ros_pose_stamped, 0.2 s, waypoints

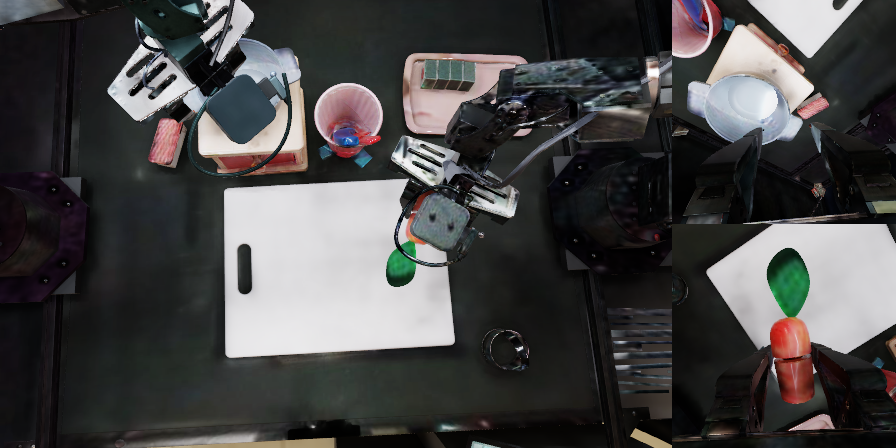R -21 -138 134, -34 21 -92, 49 87 1, 36. L 124 126 226, 4 1 -100, -68 73 -2, 47. Camera -118 -9 699, 17 -2 -99, -5 -100 1
right_pose: {position: {x: -0.0211, y: -0.1383, z: 0.1339}, orientation: {x: -0.246, y: -0.947, z: -0.057, w: 0.197}}
right_gripper: {position: 0.0362}
left_pose: {position: {x: 0.1236, y: 0.1255, z: 0.2261}, orientation: {x: -0.365, y: 0.931, z: -0.001, w: 0.021}}
left_gripper: {position: 0.0469}

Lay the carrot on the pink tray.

right_pose: {position: {x: 0.0300, y: -0.1937, z: 0.1204}, orientation: {x: -0.372, y: -0.905, z: -0.081, w: 0.189}}
right_gripper: {position: 0.0237}
left_pose: {position: {x: 0.0958, y: 0.1275, z: 0.2072}, orientation: {x: -0.269, y: 0.962, z: -0.004, w: 0.044}}
left_gripper: {position: 0.0477}
